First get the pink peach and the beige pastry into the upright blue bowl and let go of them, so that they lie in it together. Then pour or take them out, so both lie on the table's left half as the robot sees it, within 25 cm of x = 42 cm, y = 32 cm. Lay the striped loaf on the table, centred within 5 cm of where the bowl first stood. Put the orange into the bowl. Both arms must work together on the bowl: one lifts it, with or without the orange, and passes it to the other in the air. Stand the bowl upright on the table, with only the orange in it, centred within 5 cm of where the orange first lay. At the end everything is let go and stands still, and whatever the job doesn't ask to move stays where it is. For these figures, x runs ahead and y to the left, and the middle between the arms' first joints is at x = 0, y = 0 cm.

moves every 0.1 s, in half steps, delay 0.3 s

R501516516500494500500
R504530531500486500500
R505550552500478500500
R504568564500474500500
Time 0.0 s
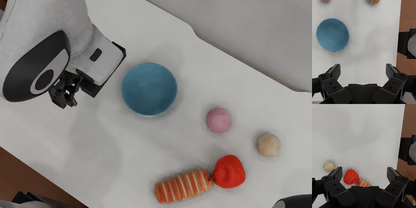C571 R566683250500600497447497415085e503595153 L462680318500600498444498417085e397596220

R505578573498470501500
R506584575497468502500
R506582575497468502500
R508578578498468501500
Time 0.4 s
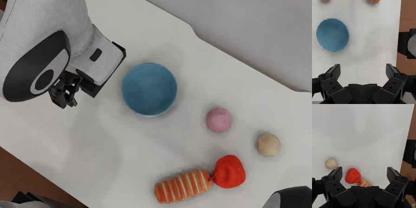C571 R567687256501600499454499411085e507593158 L462680318500600498444498417085e397596220

R509576580498468501500
R510576582498468501500
R510576582498468501500
R510578582498468501500
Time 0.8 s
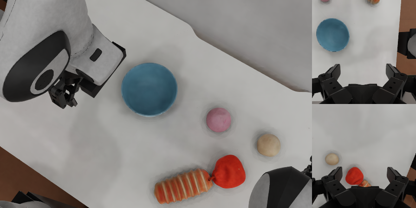C571 R567698265501600499468499405085e514589169 L462680318500600498444498417085e397596220

R510578582498468501500
R510580582498468501500
R510580582498468501500
R509580583498468501500
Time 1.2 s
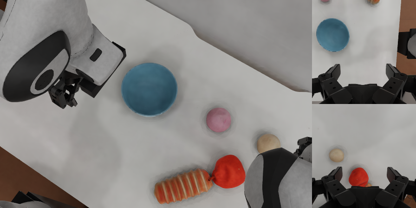C571 R568707275501600499482500402085e522587182 L462680318500600498444498417085e397596220

R509580583498468501500
R509578580500468500500
R508562564500476500500
R508558557500478500500
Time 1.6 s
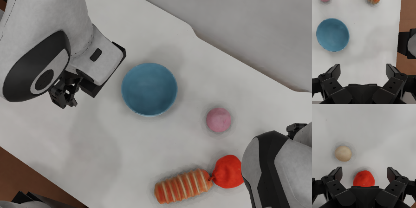C571 R569716283500600499494499400085e527588194 L462680318500600498444498417085e397596220

R507550551500480500500
R506546549500482500500
R505542544500484500500
R504534536500486500500
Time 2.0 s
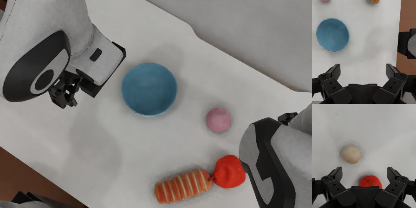C571 R570725292500600499507499400085e533592206 L462680318500600498444498417085e397596220

R504532531502488499500
R503528527502490499500
R502528525502490499500
R502528525502490499500
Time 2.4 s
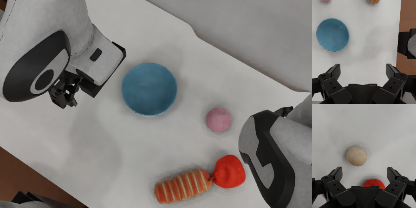C571 R571728297499600499513499401085e535594211 L462680318500600498444498417085e397596220

R501528528502488499500
R501530528500488500500
R503526522500490500500
R502522518500494500500
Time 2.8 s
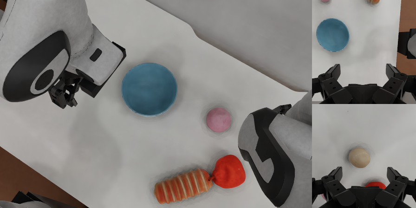C571 R571730299499600500516500401085e536595214 L462680318500600498444498417085e397596220

R502518513
R500514512
R501514509
R501514509
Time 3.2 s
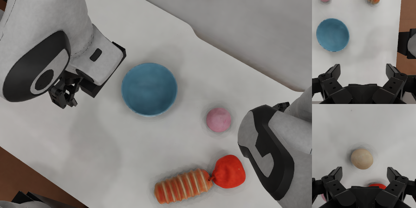C571 R571732301499600499518500402085e537596216 L462680318500600498444498417085e397596220

R501512509
R500510507
R501506504
hold
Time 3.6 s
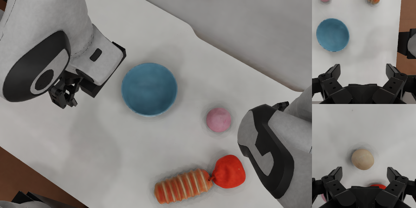C571 R571733301499600500519500402085e538597217 L462680318500600498444498417085e397596220

hold
hold
R502496499
hold
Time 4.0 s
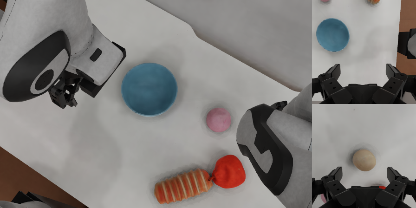C571 R571734302499600500520500402085e538598218 L462680318500600498444498417085e397596220

hold
hold
R501498497
R501498497
R501498497
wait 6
R499520498
R497544499
R497570499
R497592499
R497596499
R498590501
R501570504
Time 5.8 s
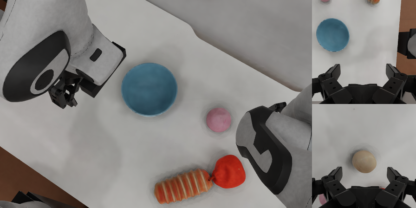C571 R571736302499600500520500402085e539598219 L462680318500600498444498417085e397596220

R503550508
R504530509501502497460
R505518511501502497460
R505512511501502497460
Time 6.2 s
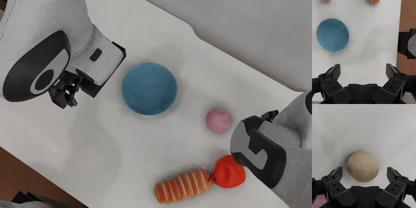C571 R570749301499600499521500402085e542603226 L462680318500600498444498417085e397596220

R505512511502504499460
R504512509502504499460
R505512508502504499460
R504514507500504500460
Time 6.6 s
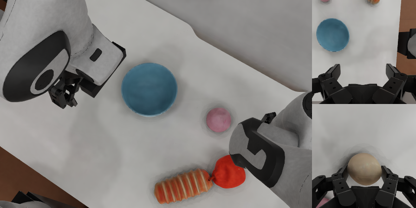C571 R570751301499600499522500402062e543604227 L462680318500600498444498417085e397596220

R503512505499504498460
R503510505499502498460
R502508503
R501508502
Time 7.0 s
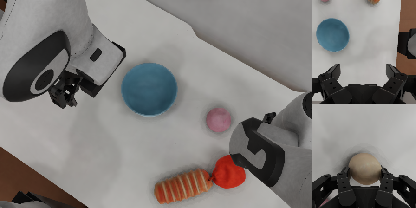C571 R571751301499600500521500402049e543605228 L462680318500600498444498417085e397596220

R501508502
R501508502
R501478502 L499508510498490501500
R501448502 L497518521497480499500
